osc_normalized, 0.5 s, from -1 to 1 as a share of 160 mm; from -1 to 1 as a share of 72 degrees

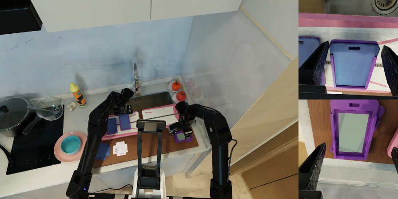R 359 -201 84, 0 1 -100, 95 31 1, 86. L 466 180 73, 19 6 -98, 24 -97 -1, 67. Camera -104 2 1071, 57 1 -82, 4 -100 1

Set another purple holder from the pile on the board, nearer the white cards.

[0.000, 0.000, 0.000, 0.000, 0.000, 0.000, -0.86, -0.017, -0.011, -0.073, -0.008, 0.023, 0.000, -0.08]
